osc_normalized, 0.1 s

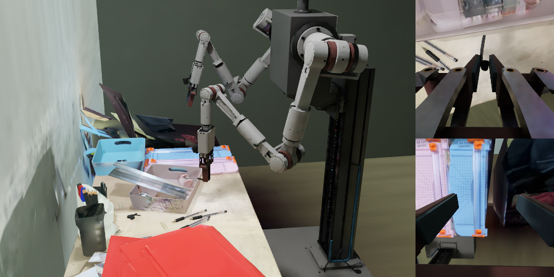R 447 -412 227, 24 0 -97, -1 -100 0, 78. L 426 139 102, 0 1 -100, -43 -90 -1, 13. Base. Camera 611 1780 857, -11 -93 -34, -99 12 0

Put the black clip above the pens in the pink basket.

[0.000, 0.000, 0.000, 0.000, 0.000, 0.000, -0.99, 0.077, -0.135, 0.042, -0.015, 0.007, 0.210, 1.00, 0.000, 0.000, 0.000]
